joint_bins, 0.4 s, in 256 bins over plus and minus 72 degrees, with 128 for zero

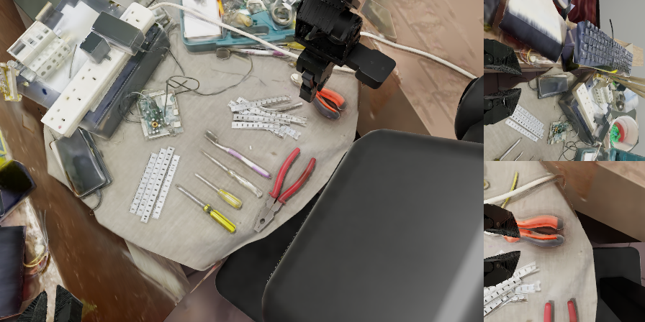R joints -140 -73 168 -127 28 -36 53, 219 -317 70, -14 -2 -99, 2 100 -3, 22. L joints -85 121 -87 -151 88 33 1, 347 279 242, 67 -38 -64, -50 -87 0, 22. Camera 172 29 779, 12 -16 -98, -81 -59 0

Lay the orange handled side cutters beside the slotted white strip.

120 112 129 136 131 111 137 59 128 128 128 128 128 128 128 59
